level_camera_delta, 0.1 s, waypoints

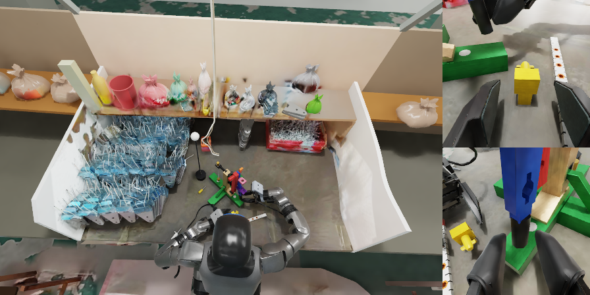R 108 1056 422, -93 37 6, 12 14 98, 27. L 54 1088 343, 87 24 43, 45 -1 -89, 51. Camera 1120, 0 83 56, 100 -1 0

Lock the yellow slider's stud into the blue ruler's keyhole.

R494504499500500499473 L503505501501500501449
